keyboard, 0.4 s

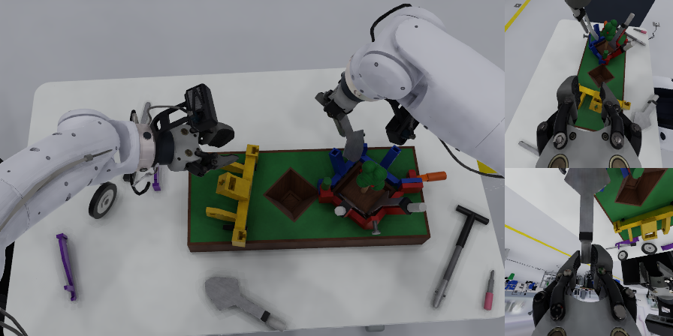R 141 762 453, -21 95 25, -61 7 -79, 16. L -39 788 375, 88 44 21, 23 0 -97, 34. Camera 1019, 0 92 39, 100 0 0

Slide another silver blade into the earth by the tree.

R> a7 f18 s5 k1 e3 j3 x16
